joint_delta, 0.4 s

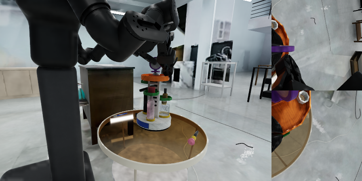R joints -28 -23 23 -119 -28 89 11, 502 -101 306, 49 38 -79, 63 -78 1, 3. L joints -24 22 -45 -128 69 53 66, 446 -40 373, 80 -30 -52, -35 -94 -1, 10. Camera -2 -698 377, 44 87 -21, 89 -45 1

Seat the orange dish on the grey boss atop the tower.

R500500500500500500500497 L509506488511476484482490
